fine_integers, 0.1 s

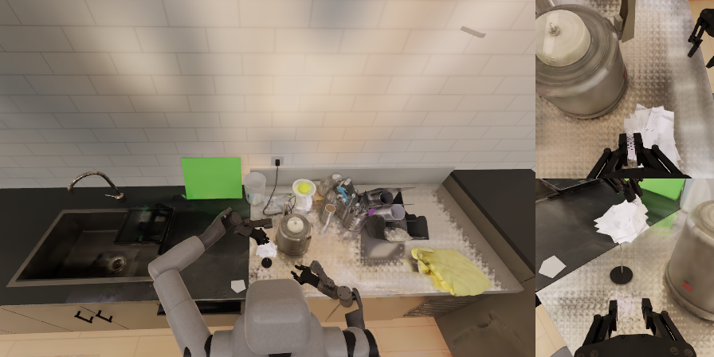R 344 -118 139, 60 72 -34, 77 -64 0, 30. L 480 17 190, 1 -67 -74, -100 -1 0, 9. Camera -90 47 1247, 69 -3 -72, -3 -100 2
34431,-11775,13889,-20243,-9566,-14167,2961,48037,1657,18977,18060,-17842,6964,866

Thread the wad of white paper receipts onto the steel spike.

34427,-11778,13882,-20256,-9566,-14152,2998,48265,1643,18470,18074,-17854,6884,0
